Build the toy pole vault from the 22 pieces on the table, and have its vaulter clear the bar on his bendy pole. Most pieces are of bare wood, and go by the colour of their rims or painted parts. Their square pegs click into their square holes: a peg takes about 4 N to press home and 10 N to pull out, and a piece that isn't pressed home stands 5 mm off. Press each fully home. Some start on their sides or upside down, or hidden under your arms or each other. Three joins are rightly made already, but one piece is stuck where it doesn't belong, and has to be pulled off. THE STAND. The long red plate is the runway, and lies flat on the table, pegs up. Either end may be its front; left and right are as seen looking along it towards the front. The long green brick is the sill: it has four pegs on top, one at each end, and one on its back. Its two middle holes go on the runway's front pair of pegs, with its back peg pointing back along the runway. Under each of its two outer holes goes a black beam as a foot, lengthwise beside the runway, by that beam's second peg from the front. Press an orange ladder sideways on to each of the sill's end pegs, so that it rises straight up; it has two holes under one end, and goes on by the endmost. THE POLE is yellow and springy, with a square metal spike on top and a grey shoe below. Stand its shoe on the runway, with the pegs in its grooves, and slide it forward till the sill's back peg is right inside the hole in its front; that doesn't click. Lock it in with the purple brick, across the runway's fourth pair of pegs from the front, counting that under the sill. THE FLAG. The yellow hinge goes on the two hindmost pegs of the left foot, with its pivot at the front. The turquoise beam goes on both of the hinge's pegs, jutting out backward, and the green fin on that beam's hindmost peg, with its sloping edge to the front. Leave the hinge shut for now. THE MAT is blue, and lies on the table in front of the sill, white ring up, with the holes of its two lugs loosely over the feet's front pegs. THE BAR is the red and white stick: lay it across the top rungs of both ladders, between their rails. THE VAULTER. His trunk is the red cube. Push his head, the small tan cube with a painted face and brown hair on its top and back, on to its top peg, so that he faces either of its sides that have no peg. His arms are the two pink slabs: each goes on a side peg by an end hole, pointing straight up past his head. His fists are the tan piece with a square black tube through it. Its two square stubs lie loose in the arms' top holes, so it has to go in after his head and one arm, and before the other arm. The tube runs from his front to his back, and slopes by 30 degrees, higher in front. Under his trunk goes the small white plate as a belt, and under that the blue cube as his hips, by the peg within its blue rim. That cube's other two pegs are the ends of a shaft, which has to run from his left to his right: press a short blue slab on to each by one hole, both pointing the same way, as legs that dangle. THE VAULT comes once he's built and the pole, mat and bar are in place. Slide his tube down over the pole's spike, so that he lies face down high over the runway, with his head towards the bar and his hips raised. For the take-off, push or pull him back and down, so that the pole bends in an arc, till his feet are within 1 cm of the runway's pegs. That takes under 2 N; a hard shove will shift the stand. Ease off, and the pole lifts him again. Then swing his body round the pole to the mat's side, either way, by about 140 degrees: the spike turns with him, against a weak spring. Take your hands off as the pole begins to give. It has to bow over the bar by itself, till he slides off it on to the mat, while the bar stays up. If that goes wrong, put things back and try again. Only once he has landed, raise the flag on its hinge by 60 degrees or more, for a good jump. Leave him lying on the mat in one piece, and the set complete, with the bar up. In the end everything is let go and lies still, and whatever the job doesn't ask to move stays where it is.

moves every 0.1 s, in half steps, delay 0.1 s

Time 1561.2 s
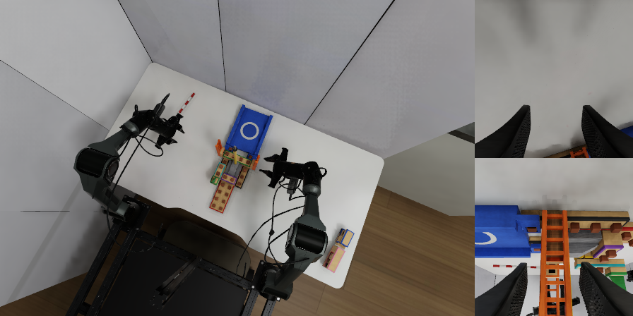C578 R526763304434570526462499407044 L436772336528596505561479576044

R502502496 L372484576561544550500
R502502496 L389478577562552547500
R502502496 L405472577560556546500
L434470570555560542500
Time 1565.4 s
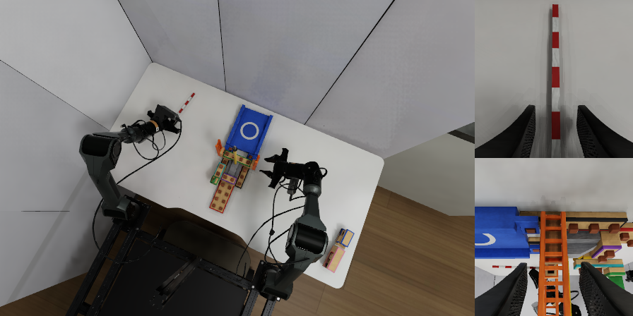C578 R527763303434570526462498407044 L429785362541570558582498444036

L508508509
L508510512
L508512512
L505508509
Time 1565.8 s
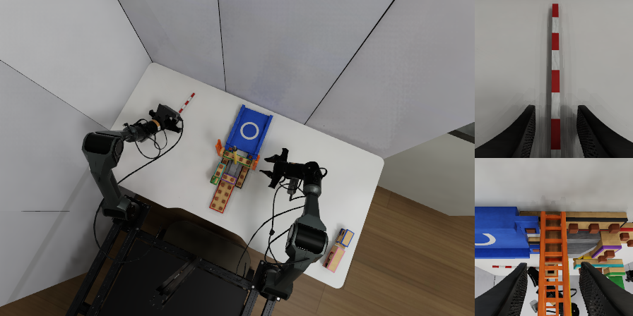C578 R527763303434570526462498407044 L430787363541570558582498443036

L504504505
hold
L501498502500502500464
L501498502500502500464
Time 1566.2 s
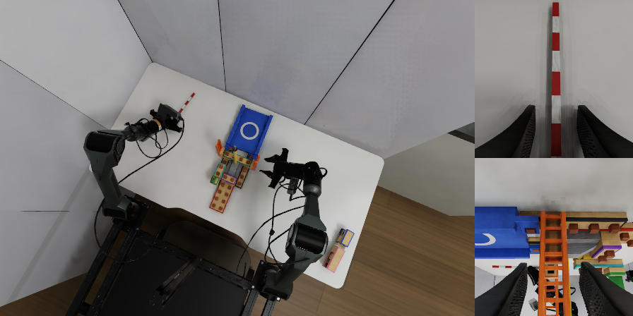C578 R527763303434570526462498407044 L430788364541570558582498444028

L500498500500502500480
L499500498500500500494
L499500498500500500494
L499500498501500502494
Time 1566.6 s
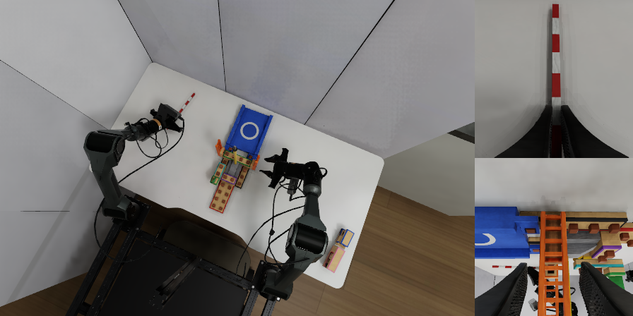C578 R527763303434570526462498407044 L431788364542570558582498443007

hold
hold
hold
hold
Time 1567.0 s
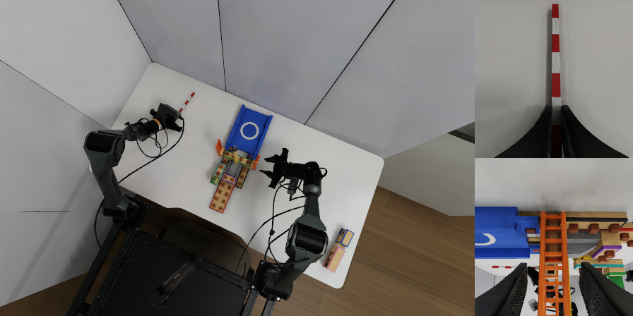C578 R527763303434570526462498407044 L430788365541570558583498444007

hold
hold
hold
hold
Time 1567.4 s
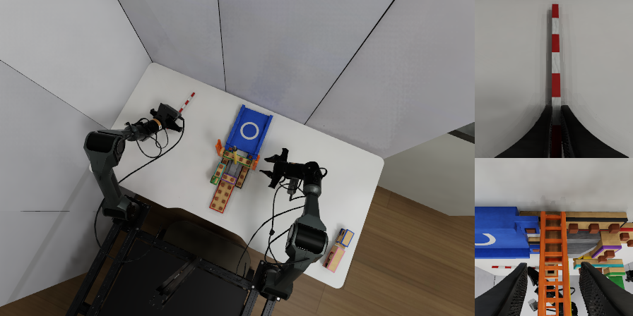C578 R527763303434570526462498407044 L431788364542570558582499443007

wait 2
L500482500
L501466502
L497446505503498503494
L491434511505498509494
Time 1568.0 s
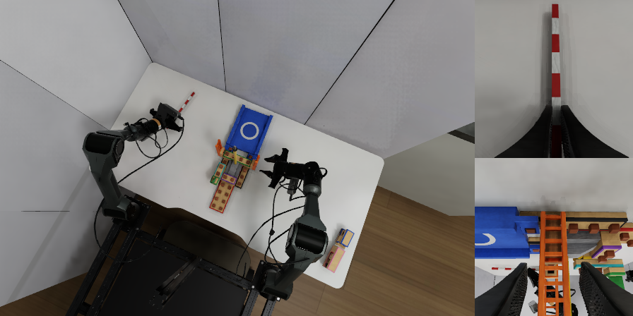C578 R527763303434570526462498407044 L431785364542569559582499443007

L474414531511492522494
L458398549516488537494
L452386555516486547494
L451382550512486551494
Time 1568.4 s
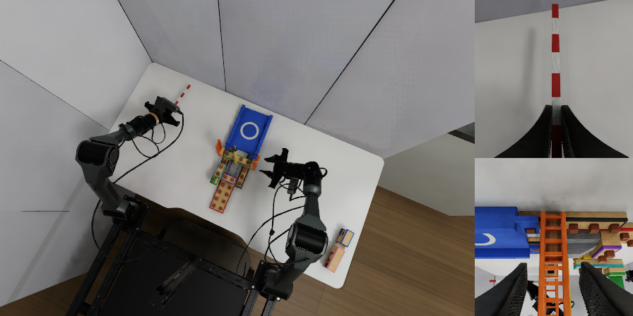C578 R527763303434570526462498407044 L427772369531571564584512446007

L464398528504490547494
L484426506495500534494
L504428483481506530494
L542434456470522523494
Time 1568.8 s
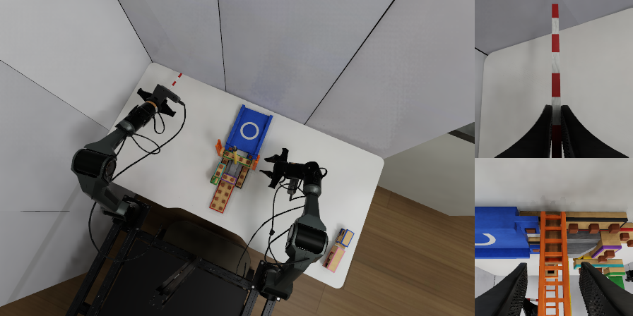C578 R527763303434570526462498407044 L423758373511575566579533449007

L570434434463538519494
L595444418462552509494
L607454410463558500494
L612456409468562491494
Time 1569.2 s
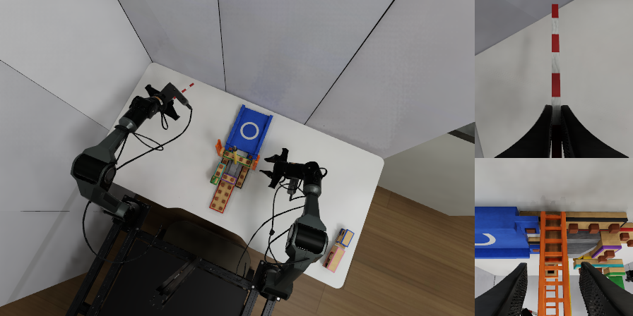C578 R527763303434570526462498407044 L434749363516587547563528427007

L612454409473564487494
L610450408477566483494
L610448408482568479494
L608448405483570475494
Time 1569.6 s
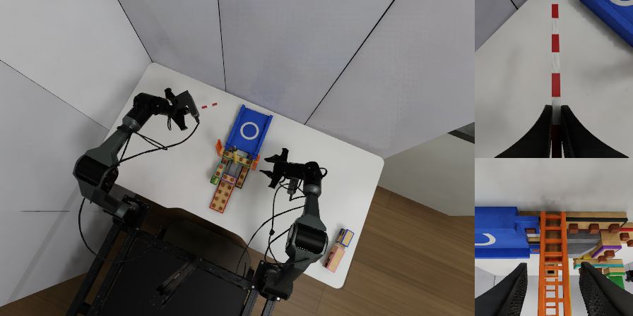C578 R527763303434570526462498407044 L452743348536590524534511407007

L607448403486570472494
L607450400490572469494
L604452397490572467494
L598462397491570465494
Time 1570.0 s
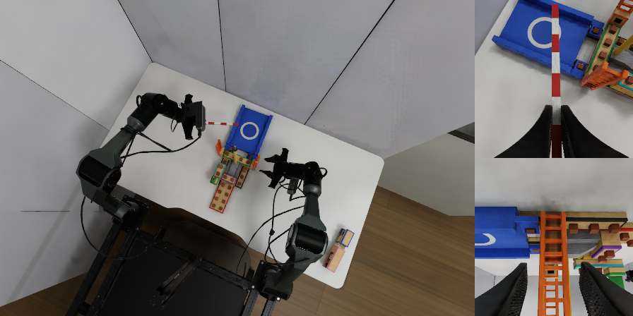C578 R527763303434570526462498407044 L469735333555584500497502400007

L594468398490568464494
L573490416491552474494
L552506434491536484494
L533518461493518492494
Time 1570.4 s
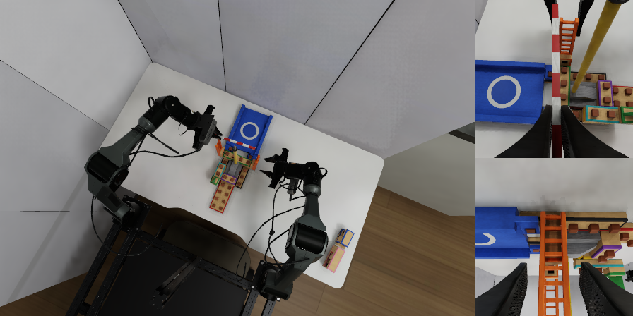C578 R527763303434570526462498407044 L484732319565573477465502406007

L522524476495508497494
L518528484
L516530488
L512520492
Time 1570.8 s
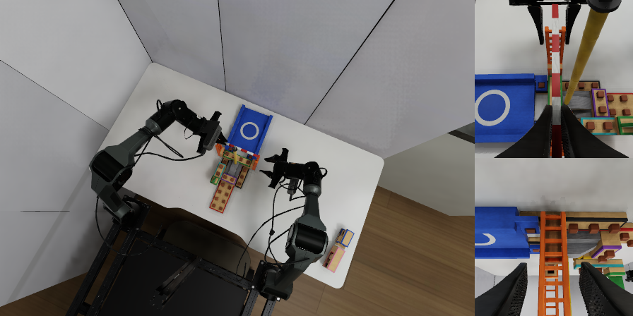C578 R527763303434570526462498407044 L488736315565571472460501408007

L508510493
L503502495
L500500494
L500500494
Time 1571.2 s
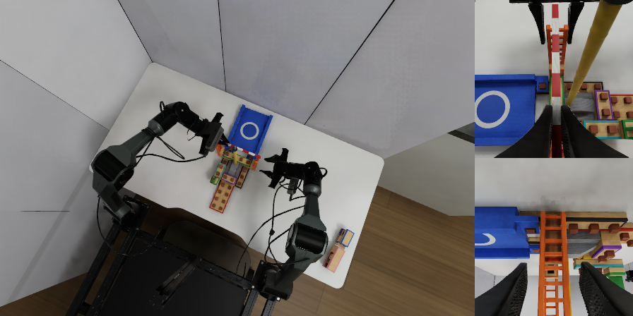C578 R527763303434570526462498407044 L489738315565571473461501408007

L500500494
L500500494
L499500496
L499500496
L499502496
L499500496
L499500496
L499500496
L499500496
L499500496
L499500496
L499500496
L499500496
hold
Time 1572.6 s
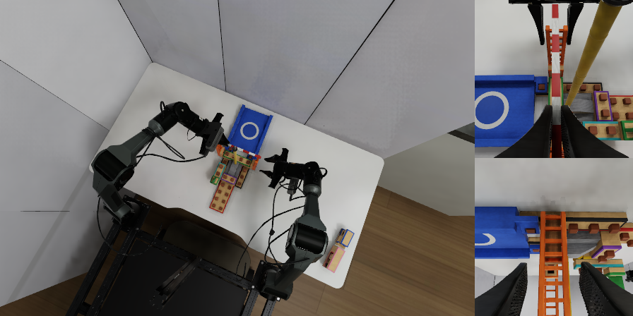C578 R527763303434570526462498407044 L489738315565571472461500408007

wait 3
L503506497
L507514496
L512520495498500501494
L513524497
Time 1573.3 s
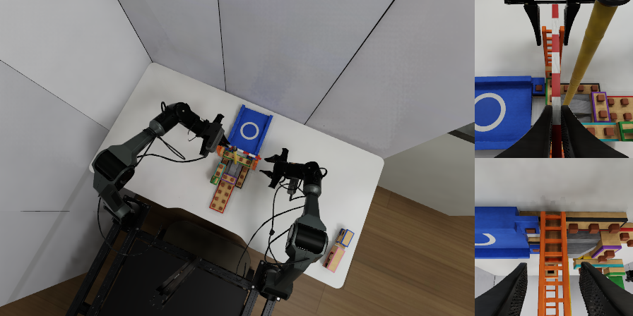C578 R527763303434570526462498407044 L490739313565570471459499409007

L510518502
L508514503
L508514503
L510516502
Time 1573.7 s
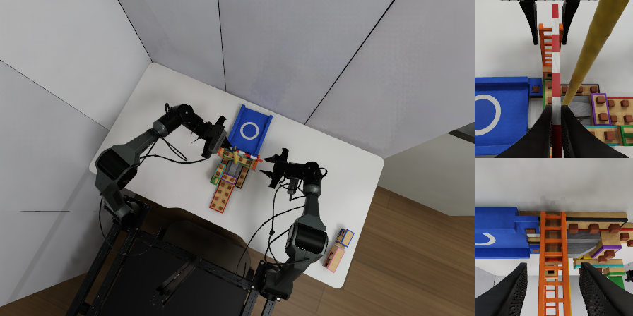C578 R527763303434570526462498407044 L491742312564571470459498409007

L508516503
L504514505
L502512506
L501512507
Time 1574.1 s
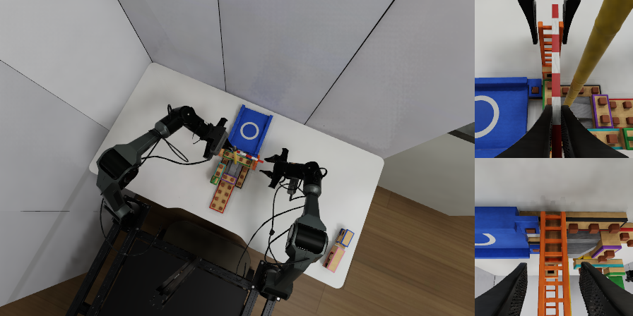C578 R527763303434570526462498407044 L492744312564571470459498409007

L501510507
L501506507
L500504506
L500502506
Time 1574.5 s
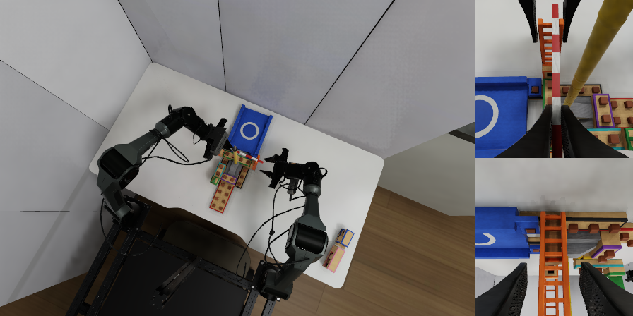C578 R527763303434570526462498407044 L492745312564570470459498409007

L500502506
L501502507
L501502507
L501502507
L501502507
L501502507
L501502507
L501502504
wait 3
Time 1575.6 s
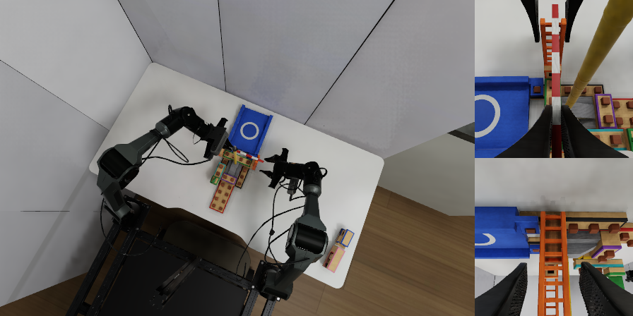C578 R527763303434570526462498407044 L492745313565570471460499408007

hold
L498502501
L498502501498500501518
L497502500498500501518
L498502501500500500512
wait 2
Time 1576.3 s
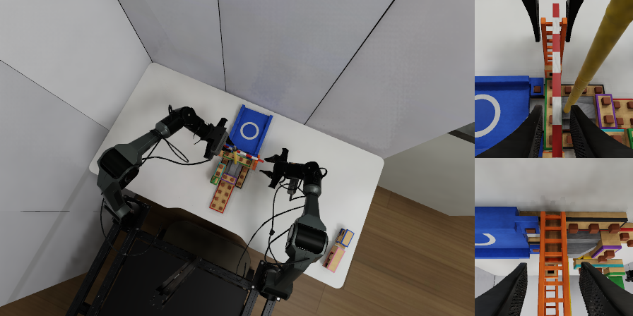C578 R527763303434570526462498407044 L492745313565571471460499408024

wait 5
R519494492 L488484505
R541488483 L478470508
R572484473 L468452512
R592478463503500495500 L459436517
R609482451511490482500 L453426525504498499500
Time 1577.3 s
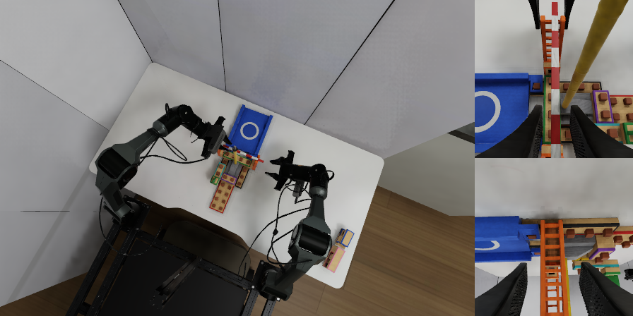C578 R534763300434570525461496408044 L489743314564570470460498408024

R618486444516482470500 L451424532507492499500
R617496428516472463500 L434424543506480500500
R613504416514466459500 L420422551506470500500
R605510404512458458500 L400426552504458502520
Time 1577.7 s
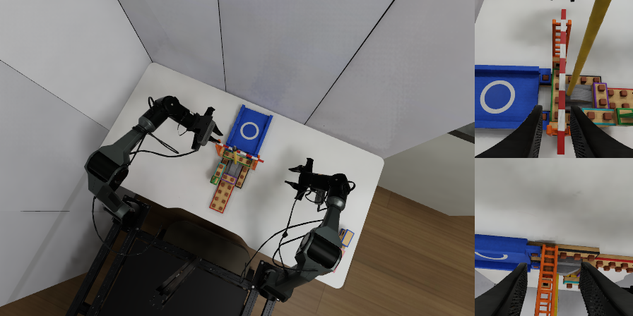C578 R553761291443578525469508405044 L481732320567570476466500406024

R600512398509454458500 L389436546503452503520
R595512392504450459506 L380450535500446506533
R589510389501448462506 L377458532498442504524
R584510383498444464505 L373466525497436503535
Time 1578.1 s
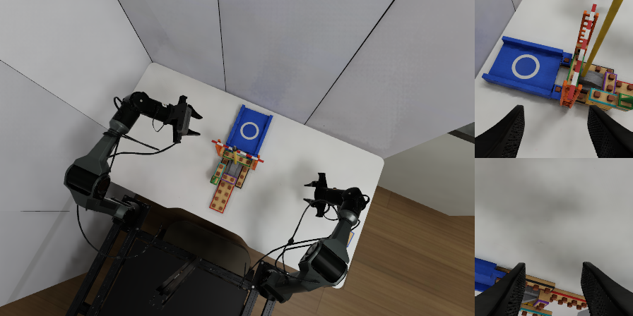C578 R569763274456588517496516401049 L463722327570571496493501400060

R580510381495442467500 L371470519498434501525
R573510376492440470500 L369478510500430500520
R570508373489438472500 L368484503500426500510
R565506370488436476505 L367490496500422497505
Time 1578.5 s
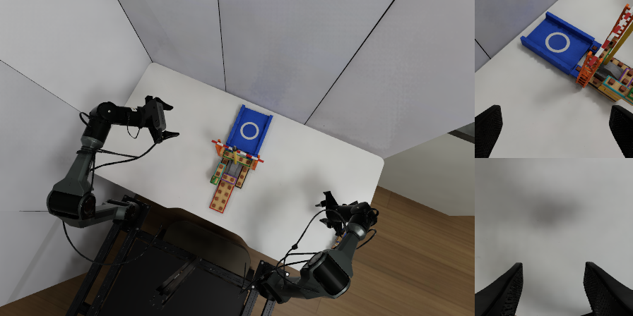C578 R581766253468595502529512405052 L442717329566572520530499405096

R562504370485434479505 L366496491502420496500
R557504367484432485500 L410498493503446497500
R554504366481430487500 L453496498503472500500
R544502364481428493500 L486496502503490500500
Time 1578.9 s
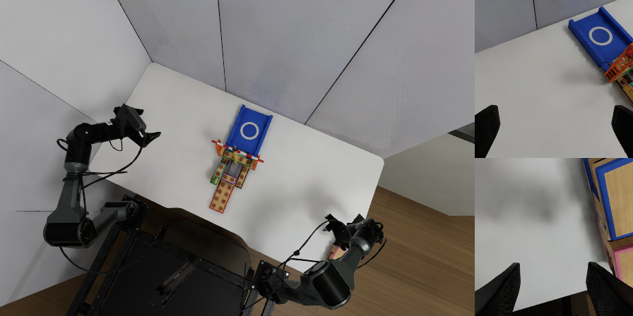C578 R589767230478596484561500421056 L425717328556571543562499422098

R540502363477424498500 L493494501
R528500410486448499500 L496496501
R522498458495470497500 L496494501
R515498493502488496500 L496494501
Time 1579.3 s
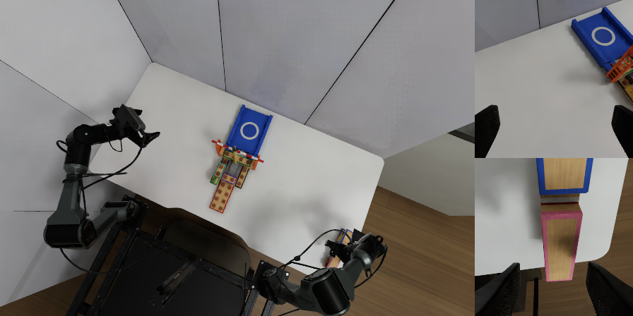C578 R593768210485593467584494446056 L424717328555571544563499423098

R511498501502494496500 L496494501
R510498502502496496500 L496494501
R510498502502496496500 L496494501
R510498502502496496500 L496496501
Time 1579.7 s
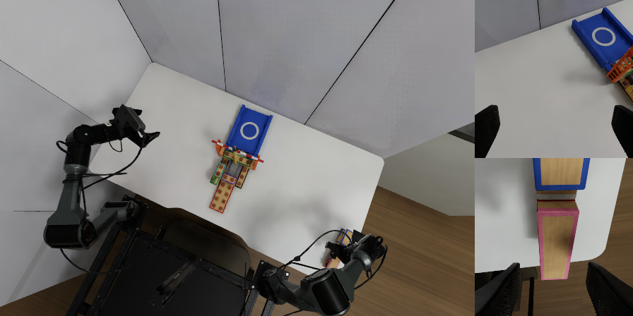C578 R593767209486593467585494448056 L424717328555571544564499423098

R510498502502496496500 L496498501
R510498502
R510498502502496496500
R510498502
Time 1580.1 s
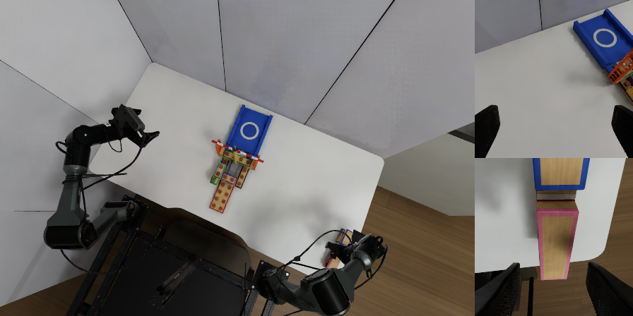C578 R593767209487593467585494448056 L424716328555570545564499423098

R507498502
R504498502
R504498502
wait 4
R496514493492502509500
R493524485486504517500
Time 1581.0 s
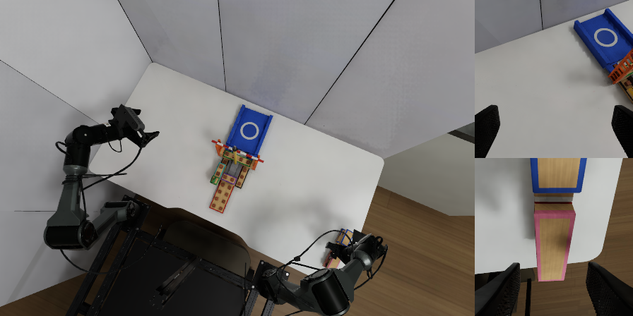C578 R594768209488594467586493449056 L423716328554571546565500424098

R491528484484506522500
R486528481486506520500
R487524482487506516500
R486520483488506513500
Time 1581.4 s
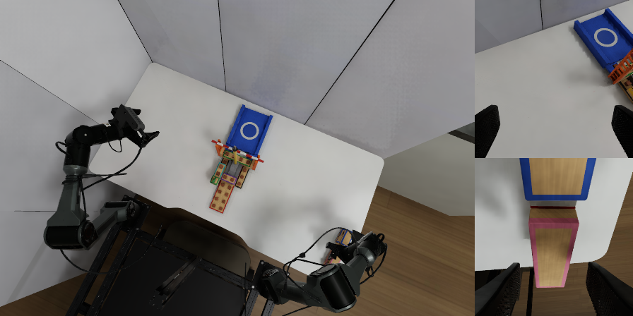C578 R594771208480590462586497449056 L423716328554571546565500424098

R488518486489504512500
R490512488492504509500
R491512489494504508500
R490514488495504507500
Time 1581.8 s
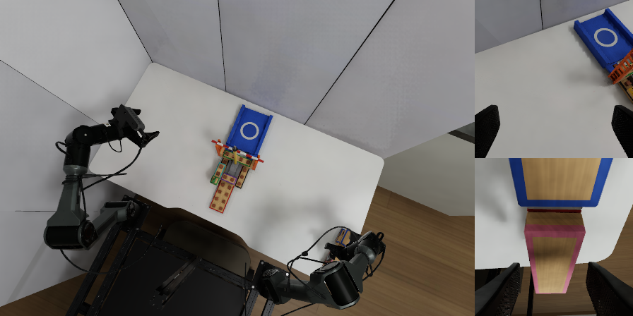C578 R593774206477588459586499449056 L423716328554571546565500424098

R490518488495504504500
R490516488495504504500
R489514491495504504500
R489512494497504505500
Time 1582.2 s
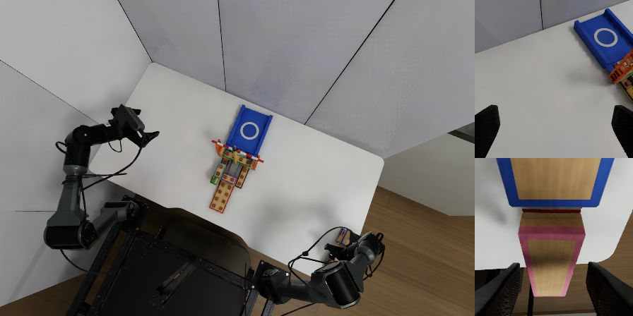C578 R593775205476588458586499448056 L423716328554571546565500424098

R490510495497504505460
R490508495498502504460
R490508495498502504460
R490508495498502504470
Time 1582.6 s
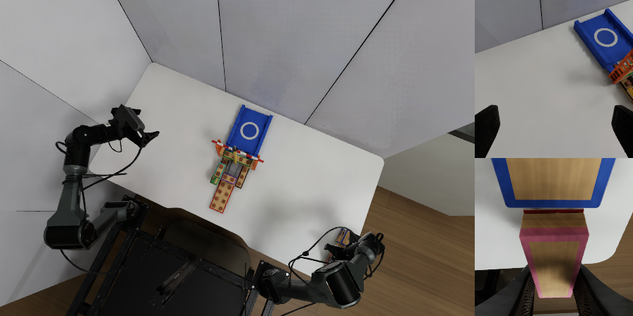C578 R592775205476588458585499448031 L423716328554571546565500424098

R490508495498504504470
R490508495497504503470
R490508495
R492508497
R492508497
R492508497
R490508495
R492508497
R492508497
R492508497
R492508497
R492508497
R492508497
R495488497
R496468498501500502490
R508456503503498495490
R519444510506496489490
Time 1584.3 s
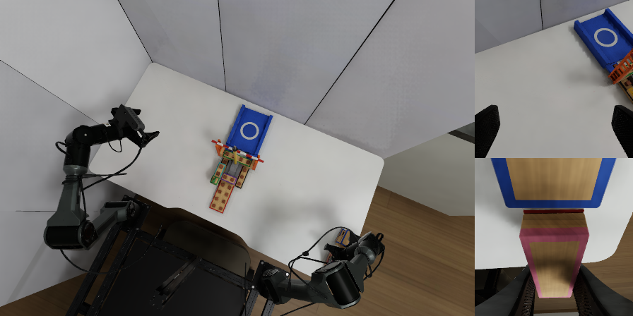C578 R592774205476587458585499448031 L423716328554571546565500424098

R557438530511488470490
R590436546514480451490
R611434565516472439490
R624430580519468431490
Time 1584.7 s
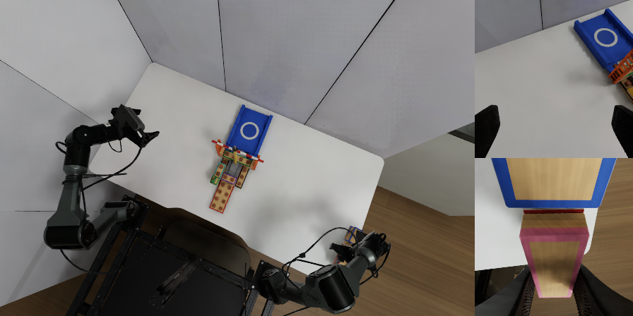C578 R600768208491592461587488452031 L423716328554571546565500424098

R619424593522468431490
R611416602524468432490
R598408611527466437490
R588400617529466438490
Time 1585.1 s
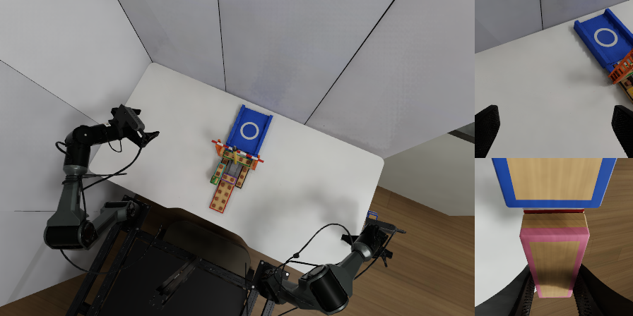C578 R617760221529591472586462465031 L423716328554571546565500424098

R573394625531464441490
R561388629534464444490
R545382632535462449490
R532378636538462452490
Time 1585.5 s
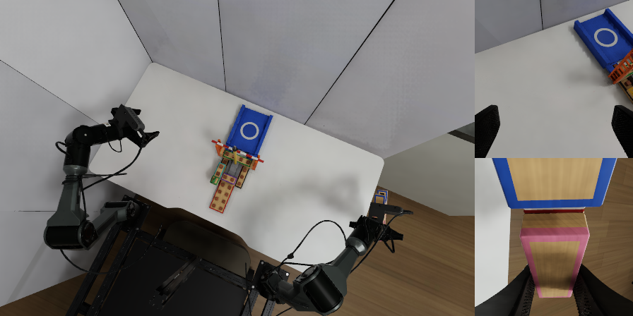C578 R627750239557582493578443475031 L423716328554571546565500424098

R515376634537460455490
R503374635537460457490
R487372635538458462490
R474370633540456463490
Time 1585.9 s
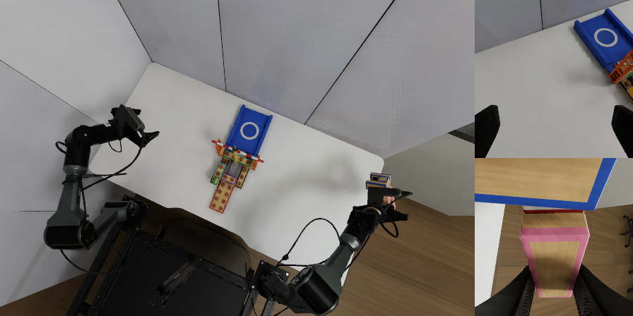C578 R630738259571568519571432481031 L423716328554571546565500424098

R461370629539456466490
R449370625539454469490
R434370620537454473490
R423372613537452476490
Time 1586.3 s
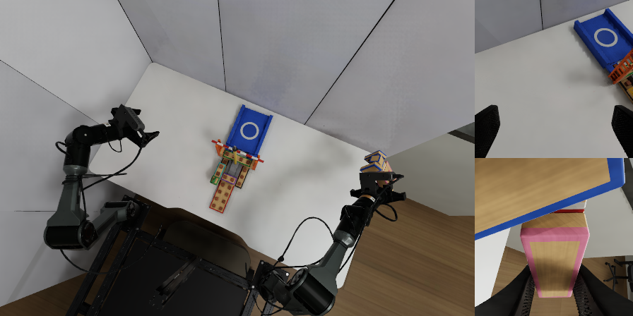C578 R624725279571552546565425485031 L423716328554571546565500424098

R413374604536452477490
R405378598536452480490
R397382589534452481490
R390386581533452483490
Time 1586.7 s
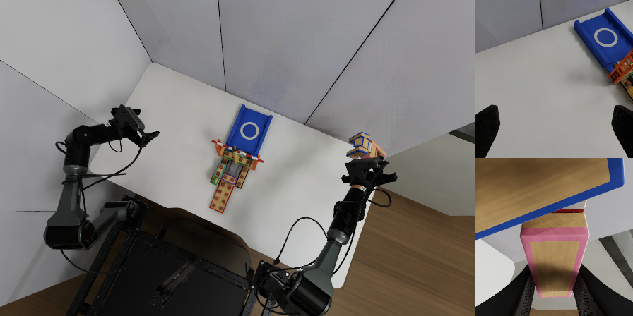C578 R611714295560539570562422491031 L423716328554571546565500424098

R381388573529450485490
R372390566529448488490
R362396558528446489490
R356400547526446491490
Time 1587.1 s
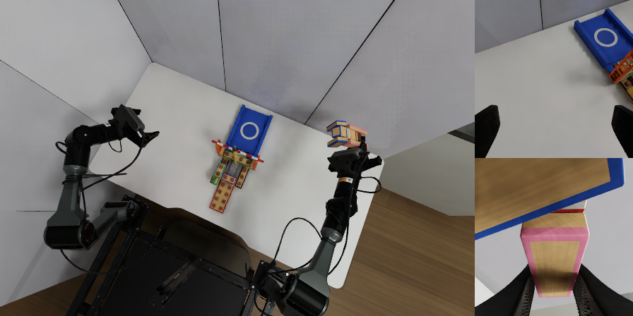C578 R594705307540527587559419498031 L423716328554571546565500424098

R351406536525446492490
R349410527522446495490
R347418515519446494490
R345424507517444496490
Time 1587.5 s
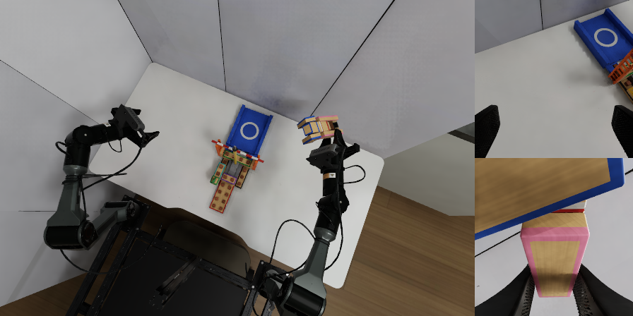C578 R571698315513520597556418510031 L423716328554571546565500424098

R346432496515444495490
R345438486513444497490
R346446474510446497490
R347452466510446497490
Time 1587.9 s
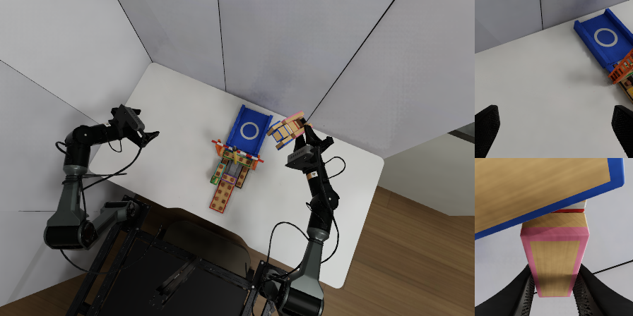C578 R547694315482518597549417525031 L423716328554571546565500424098

R350462455507446496490
R354474447503446495490
R361490440500448494490
R367502435496450493490
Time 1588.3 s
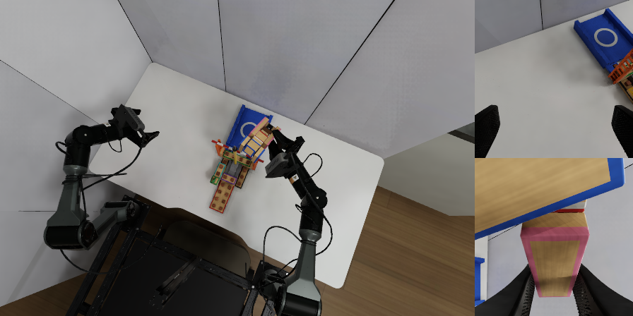C578 R523694309455520587537416539031 L423716328554571546565500424098

R395514445498460491490
R418520457499470490490
R447514475503484495490
R464506486506492498490
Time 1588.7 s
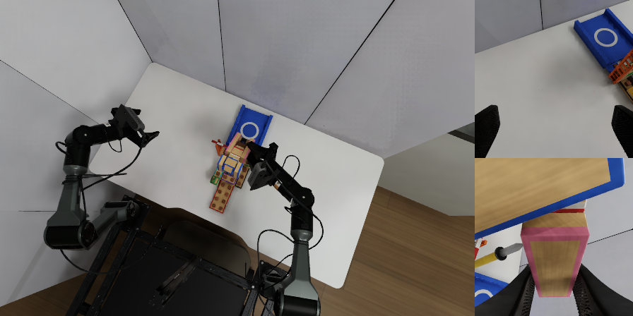C578 R507701301438527574523416550031 L423716328554571546565500424098

R481492493508498501490
R492478499508502503490
R497472503508504503490
R500470503508504503490
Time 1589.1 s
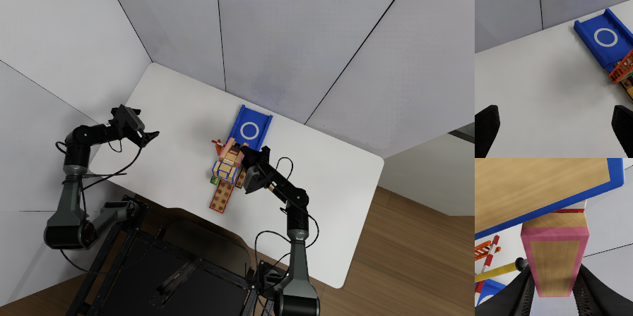C578 R503704300435529571519416551031 L423716328554571546565500424098

R500470503508504503490
R500470503508502503490
R500470503508502503490
R500470503508504503490
R503470503508504503490
R503470503508504503490
R500470503508502503490
R500470503508504503490
R501470502508504503490
R503470503508504503490
R500470503508502503490
R500470503508504503490
R501470502508504503490
R503470503507504505490
R500470503508502503490
R500470503508504503490
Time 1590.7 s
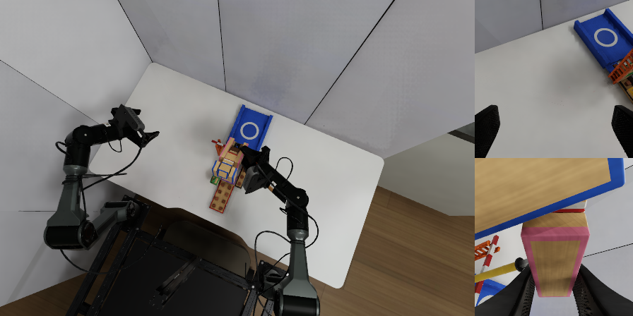C578 R503704300436528571519416551031 L423716328554571546565500424098

R503470503507504502490
R503470503505504503490
R500470503507504505490
R500470503508504503490
R500470503508502503490
R500468503508502503490
R500466503508502503490
R498466507508504503490
R494466511508504503490
R490466513508504503490
